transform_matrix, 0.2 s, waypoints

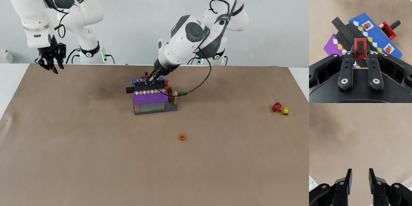R 441 -414 252, 0 -1 -100, 86 -51 1, 32. L 437 -25 181, -22 -41 -89, -84 55 -4, 23. Camera 1073 -34 853, -60 3 -80, 2 100 3
right matrix: 0.514 0.858 0.003 0.441 0.858 -0.514 -0.008 -0.414 -0.005 0.007 -1.000 0.252; gripper: 0.032
left matrix: -0.499 -0.837 -0.223 0.437 -0.733 0.545 -0.407 -0.025 0.462 -0.040 -0.886 0.181; gripper: 0.023

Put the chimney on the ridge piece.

right gripper: 0.031
left matrix: -0.363 -0.920 -0.150 0.435 -0.812 0.391 -0.432 -0.022 0.456 -0.036 -0.889 0.180; gripper: 0.000
